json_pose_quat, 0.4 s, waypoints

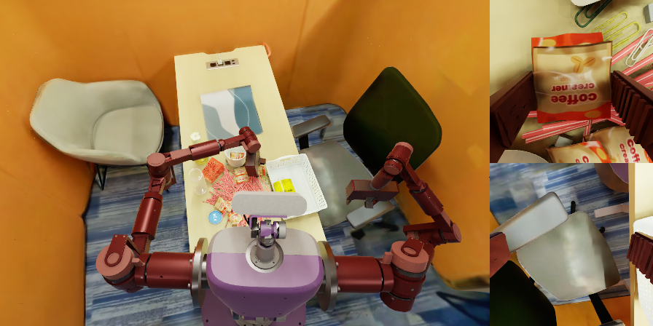R 308 -417 165, -2 -2 -100, 3 100 -3, 92. L 521 1 18, -7 -19 -98, -100 7 6, 54. Camera -91 45 1225, 47 1 -88, 2 -100 0
{"right": {"position": [0.308, -0.417, 0.165], "rotation": [0.008, -0.014, -1.000, 0.012], "gripper": 0.092}, "left": {"position": [0.521, 0.001, 0.018], "rotation": [0.094, 0.682, -0.724, 0.046], "gripper": 0.054}}

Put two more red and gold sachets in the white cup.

{"right": {"rotation": [0.008, -0.014, -1.000, 0.013]}, "left": {"position": [0.521, 0.001, 0.025], "gripper": 0.044}}
